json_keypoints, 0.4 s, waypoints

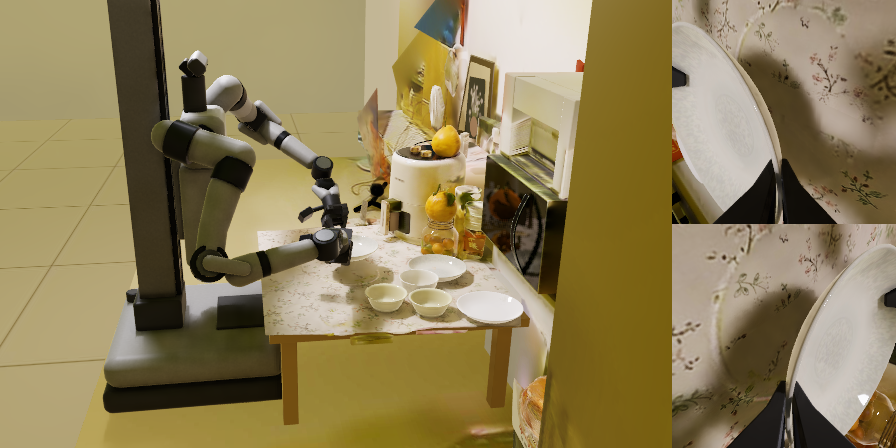R 366 -58 78, 24 66 -72, 24 67 70, 4. L 378 88 80, 12 -68 -72, -11 71 -69, 3. Camera 104 -1805 825, 13 93 -34, 99 -14 0
{"right": {"points": [336.7, -136.9, 163.8, 362.9, -66.3, 69.7, 368.6, -50.2, 86.3]}, "left": {"points": [363.7, 169.7, 166.9, 376.9, 96.1, 72.3, 379.4, 79.4, 88.6]}}

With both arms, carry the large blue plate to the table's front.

{"right": {"points": [321.5, -128.4, 120.4, 347.5, -55.9, 27.9, 352.4, -42.5, 42.0]}, "left": {"points": [348.0, 178.6, 123.8, 360.4, 103.8, 30.3, 362.8, 89.6, 44.2]}}
